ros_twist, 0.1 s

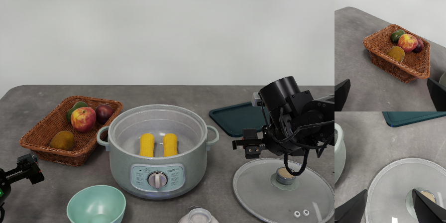R 264 -230 139, 69 4 -73, 6 -100 1, 52. L 239 305 117, 97 -1 -23, 8 -93 37, 88. Camera -331 -7 581, 86 -2 -50, -2 -100 0

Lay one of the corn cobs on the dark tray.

right_twist: {linear: {x: 0.022, y: 0.122, z: 0.052}, angular: {x: -0.01, y: 0.08, z: 0.26}}
right_gripper: {position: 0.052}
left_twist: {linear: {x: 0.000, y: 0.000, z: 0.000}, angular: {x: 0.00, y: 0.00, z: 0.00}}
left_gripper: {position: 0.088}
